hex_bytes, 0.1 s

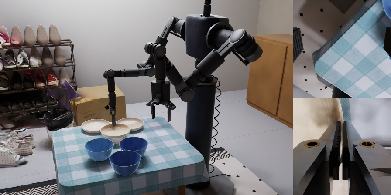R -219 875 1900, 7 93 -37, -19 38 91, 2. L 70 613 1368, 3 100 2, -88 2 47, 74. Camera 944, 0 34 94, 100 0 0

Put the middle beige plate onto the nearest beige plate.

75B8A97397F67DD7ADFFF800800800800800800022
